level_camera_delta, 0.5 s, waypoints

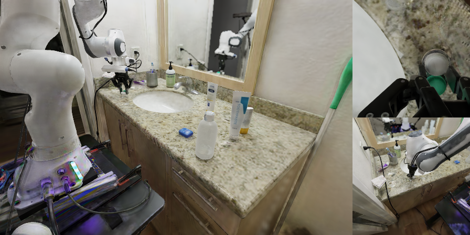R -318 351 1031, 1 100 2, -98 1 20, 35. Camera 386, 0 45 89, 100 -1 0

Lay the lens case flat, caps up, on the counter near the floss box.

R615473316499500501465
